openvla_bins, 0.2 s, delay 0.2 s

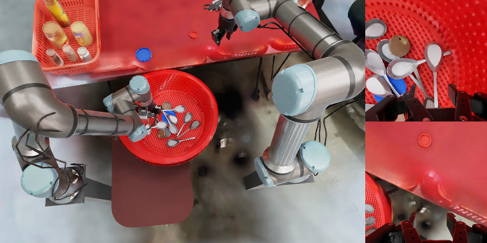R 186 -374 1146, 1 34 94, 83 -53 18, 54. L -168 -36 1272, 1 36 93, -100 -8 4, 58. Camera 1116, -1 -34 -94

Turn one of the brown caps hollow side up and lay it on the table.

128 128 128 128 128 128 159 140 144 131 124 134 139 167
